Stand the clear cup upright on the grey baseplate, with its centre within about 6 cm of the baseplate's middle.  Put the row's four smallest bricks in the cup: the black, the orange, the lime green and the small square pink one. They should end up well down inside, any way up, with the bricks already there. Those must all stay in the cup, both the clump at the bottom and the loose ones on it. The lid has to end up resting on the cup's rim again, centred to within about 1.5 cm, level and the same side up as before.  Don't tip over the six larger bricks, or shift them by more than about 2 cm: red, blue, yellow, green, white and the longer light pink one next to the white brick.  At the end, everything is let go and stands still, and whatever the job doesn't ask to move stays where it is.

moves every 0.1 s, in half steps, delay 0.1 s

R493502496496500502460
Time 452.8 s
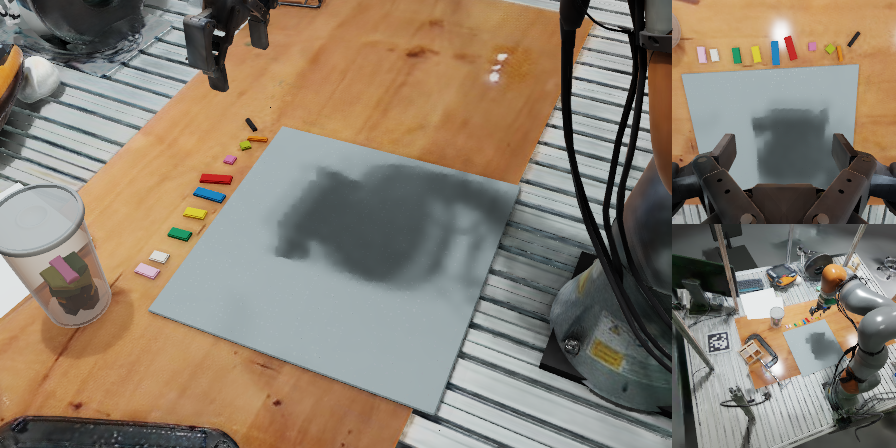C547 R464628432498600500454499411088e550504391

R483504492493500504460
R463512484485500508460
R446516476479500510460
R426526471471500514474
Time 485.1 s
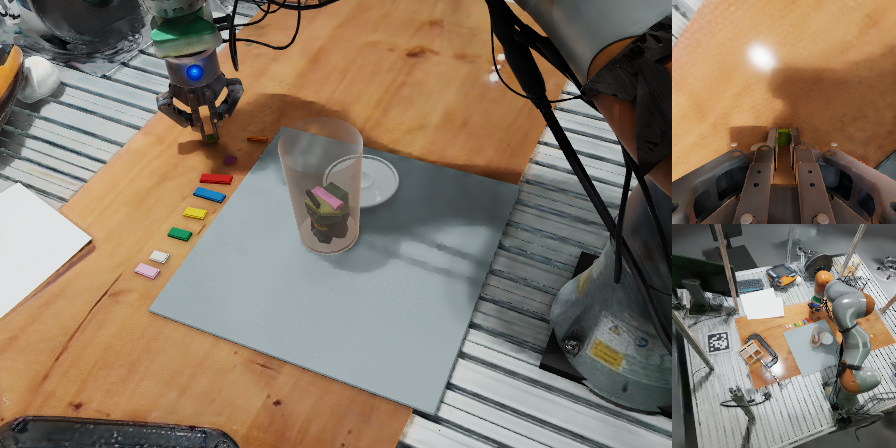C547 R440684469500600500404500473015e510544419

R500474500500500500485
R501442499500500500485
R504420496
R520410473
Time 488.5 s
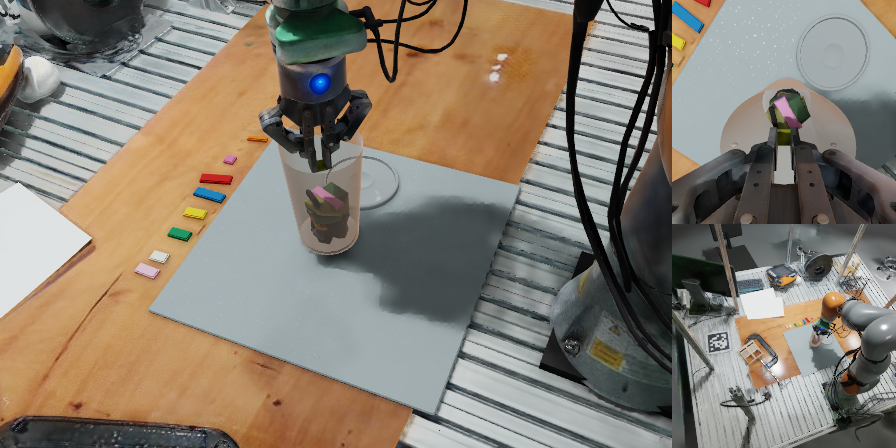C547 R487652416499600500404499473014e559500382

R501516499500500500514
R503506497500500500507
R501502499499500499507
hold
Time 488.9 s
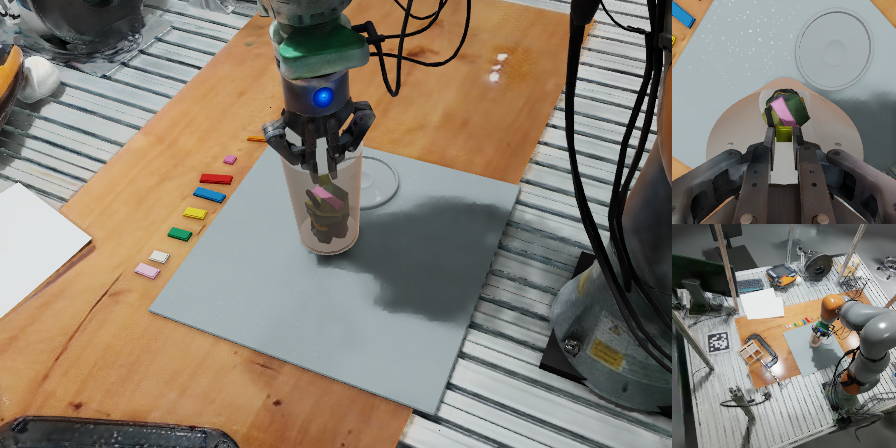C547 R487655415499600500404499473020e557501383

hold
hold
hold
R501490501500496500500
R501478501500492500500
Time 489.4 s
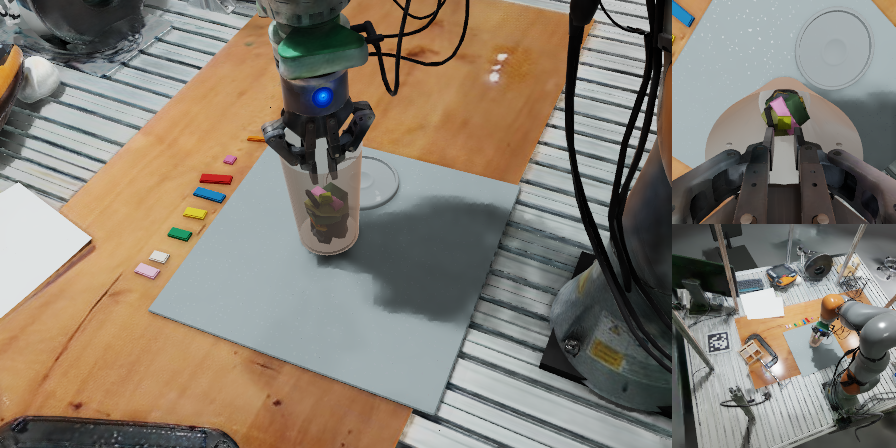C547 R488655415500600499404500472021e557501383

R497450503501484501500
R496428504501476501500
R489420512503474503500
R486424517503472503500
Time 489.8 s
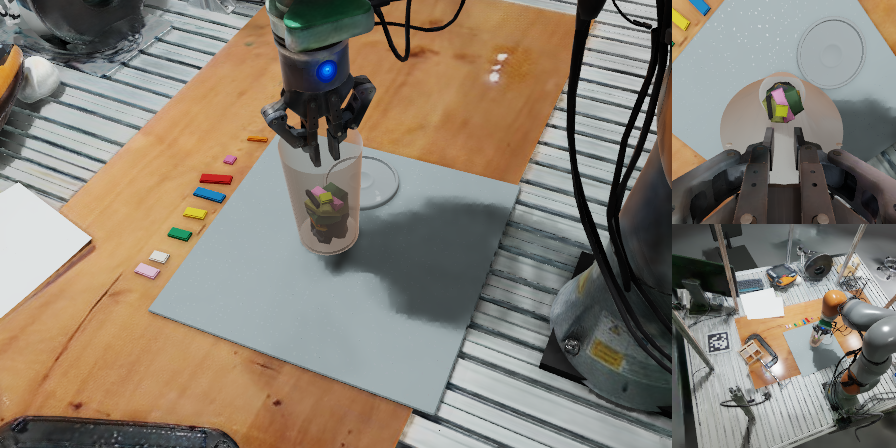C547 R488647415501600499408501461021e561500381

R473452540500470503500
R459476566500472503500
R452502592500468500500
R445514608501460499500
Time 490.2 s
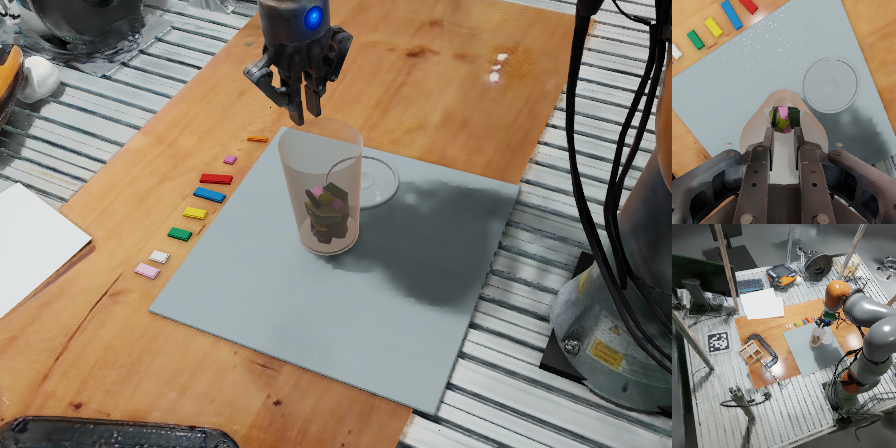C547 R482637424499600500422499438021e560501384

R446542609501460499500
R449562603499460499500
R455580595499460499500
R453588593500460500500
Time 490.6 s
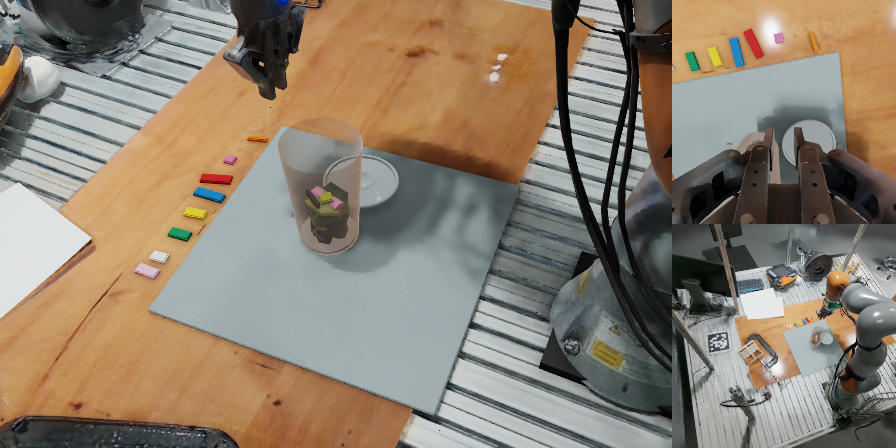C547 R470644445499600500447500415021e545508397

R457590586500460497500
R457588586500460497500
R466582565499470499500
R477576547499480499500
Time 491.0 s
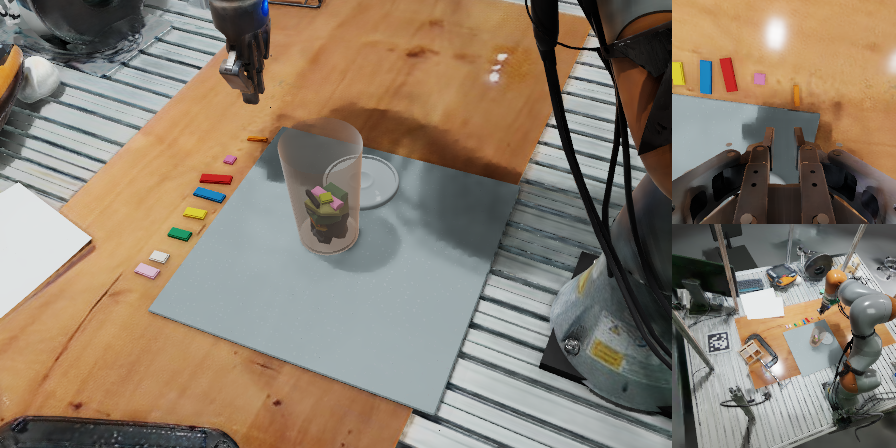C547 R461660463500600501475501403021e532519412

R489556523499490499500
R497540509
R500518503
R500506503
